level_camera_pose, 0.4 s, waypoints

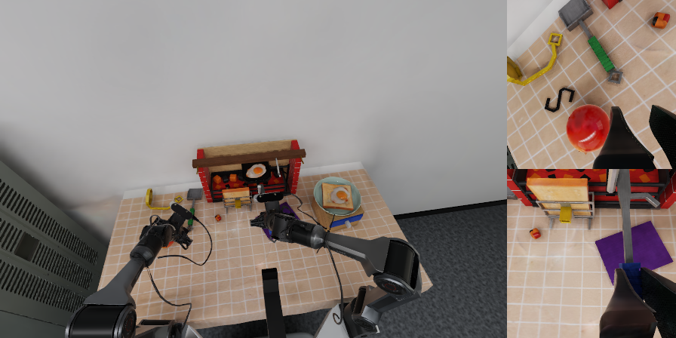R 30 749 421, -13 79 60, 98 2 18, 18. L -297 813 410, -3 86 51, 83 30 -46, 31. Camera 939, -2 76 65, 100 3 0
R508687355487579560598502518018 L426703353497586551583530454031

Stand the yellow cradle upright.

R511687344487578561598502518000 L410706368470590532543543420032
